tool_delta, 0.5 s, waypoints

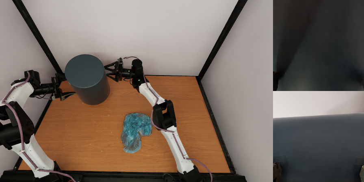R -166 556 592, -100 -7 5, -6 95 31, 90. L -366 585 506, 85 27 44, -36 -31 88, 90. Camera 811, 1 78 63, 100 -1 0

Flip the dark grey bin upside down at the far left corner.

R462569540485498536500 L553492479502488461500
